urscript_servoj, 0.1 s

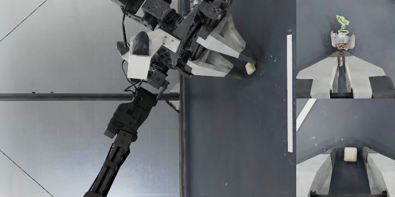R joints -29 22 33 -106 -33 58, 86 -46 17, -32 56 -77, 87 50 0, 33. L joints 34 57 -32 106 -34 -116, 286 -168 31, -10 -86 -50, -87 -17 46, 3. Camera -300 1 232, 99 1 -17, -17 1 -99
servoj([-0.4988, 0.3863, 0.5714, -1.8439, -0.5843, 1.0205]) # right
rq_move(121) # right
servoj([0.5927, 0.9960, -0.5552, 1.8447, -0.5850, -2.0319]) # left
rq_move(244) # left

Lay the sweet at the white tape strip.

servoj([-0.5024, 0.3960, 0.5714, -1.8376, -0.5806, 1.0174]) # right
rq_move(117) # right
servoj([0.5940, 1.0115, -0.5556, 1.8420, -0.5827, -2.0237]) # left
rq_move(252) # left
